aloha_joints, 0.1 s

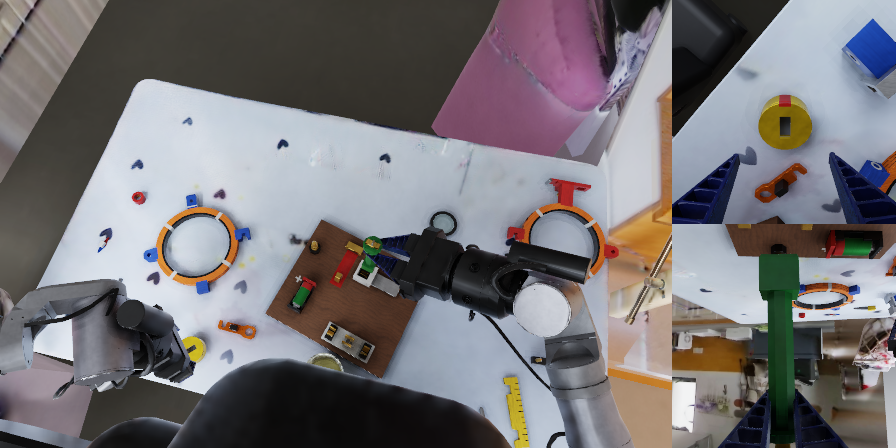R joints -21 -36 16 -104 -87 59 31, 380 -19 214, 23 83 -51, -97 25 -4, 18. L joints -4 81 -43 -137 45 65 -107, 159 287 72, 0 0 -100, 70 71 0, 71. Camera 140 -12 915, 36 8 -93, 23 -97 0
[-0.068, 1.406, -0.744, -2.398, 0.782, 1.138, -1.868, 0.69, -0.370, -0.625, 0.287, -1.812, -1.514, 1.031, 0.545, 0.17]

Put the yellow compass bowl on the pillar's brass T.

[-0.068, 1.406, -0.744, -2.398, 0.782, 1.138, -1.868, 0.70, -0.384, -0.629, 0.291, -1.793, -1.541, 1.022, 0.572, 0.00]
